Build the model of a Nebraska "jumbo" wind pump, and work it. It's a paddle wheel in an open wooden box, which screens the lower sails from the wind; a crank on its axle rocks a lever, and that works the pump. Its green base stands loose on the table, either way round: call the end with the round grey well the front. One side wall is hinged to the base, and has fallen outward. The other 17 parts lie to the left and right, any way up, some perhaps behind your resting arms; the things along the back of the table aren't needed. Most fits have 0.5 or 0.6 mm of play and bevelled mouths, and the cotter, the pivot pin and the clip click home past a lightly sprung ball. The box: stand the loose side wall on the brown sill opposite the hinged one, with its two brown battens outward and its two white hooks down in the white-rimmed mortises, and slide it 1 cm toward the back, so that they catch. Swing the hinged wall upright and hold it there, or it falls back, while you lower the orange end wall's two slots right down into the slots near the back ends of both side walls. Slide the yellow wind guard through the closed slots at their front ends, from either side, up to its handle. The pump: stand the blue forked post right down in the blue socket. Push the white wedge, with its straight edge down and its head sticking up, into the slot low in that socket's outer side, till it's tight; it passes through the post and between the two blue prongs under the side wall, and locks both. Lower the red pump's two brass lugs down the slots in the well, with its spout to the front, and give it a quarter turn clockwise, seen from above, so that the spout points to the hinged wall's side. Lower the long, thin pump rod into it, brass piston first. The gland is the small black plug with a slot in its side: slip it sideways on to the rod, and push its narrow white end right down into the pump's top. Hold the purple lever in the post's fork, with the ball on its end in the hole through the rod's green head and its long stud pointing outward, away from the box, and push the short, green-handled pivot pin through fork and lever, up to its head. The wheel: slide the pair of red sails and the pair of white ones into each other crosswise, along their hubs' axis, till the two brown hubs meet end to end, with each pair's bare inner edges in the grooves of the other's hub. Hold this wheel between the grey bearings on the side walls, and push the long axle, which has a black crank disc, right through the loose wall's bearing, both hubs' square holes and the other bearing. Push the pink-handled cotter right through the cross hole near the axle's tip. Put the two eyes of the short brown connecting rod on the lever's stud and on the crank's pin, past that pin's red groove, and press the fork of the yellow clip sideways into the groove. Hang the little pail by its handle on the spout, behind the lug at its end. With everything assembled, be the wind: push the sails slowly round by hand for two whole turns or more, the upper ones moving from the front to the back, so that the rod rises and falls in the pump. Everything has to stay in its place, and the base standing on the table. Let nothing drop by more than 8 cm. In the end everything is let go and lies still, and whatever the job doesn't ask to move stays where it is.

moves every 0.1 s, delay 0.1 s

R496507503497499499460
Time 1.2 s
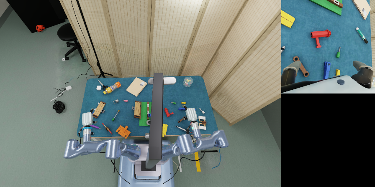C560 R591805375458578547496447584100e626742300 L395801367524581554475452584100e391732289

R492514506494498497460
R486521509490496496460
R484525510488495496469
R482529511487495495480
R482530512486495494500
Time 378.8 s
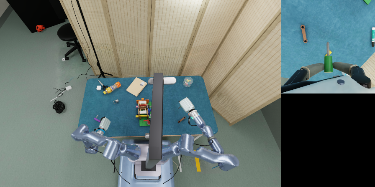C560 R585783380503595532445475579015e623739266 L411829357455584529552498585013e399739316

L521490503501506500491
L527488504501507501491
L535485505501509500491
L522490504501505499491
L522491503501506500491
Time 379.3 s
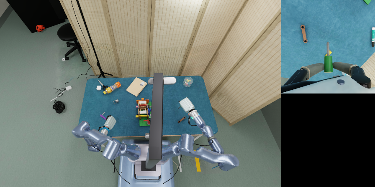C560 R585783380503595532445475579015e623739266 L424824359458583536562497578013e401736321

L528489504501508501491
L536487505501509500491
L522492503501506500491
L523492503501506499491
L529490504501508501491
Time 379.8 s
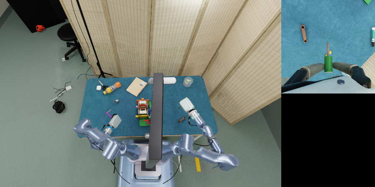C560 R585783380503595532445475579015e623739266 L436819361462582543571496570013e403734325

L537488505501510500491
L524493503501506499491
L523493503501506500491
L530492504501508501491
L538489505502510500491
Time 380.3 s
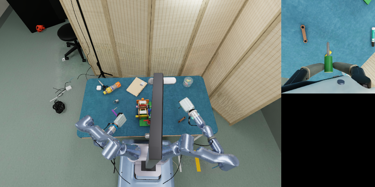C560 R585783380503595532445475579015e623739266 L449814364466580549580496560013e407732330

L523494503501506500491
L524495502500506500491
L530494503501508501491
L539490504502510500491
L524495502500506500491
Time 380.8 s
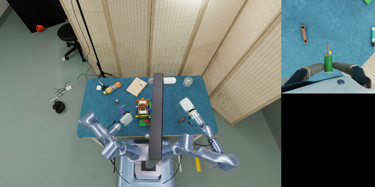C560 R585783380503595532445475579015e623739266 L464810366472578556587496549013e412729335

L525496502500506500491
L530495504501508501491
L539492504502511500491e516493511
L525496502501507500491e509495506
L524497502500506500491
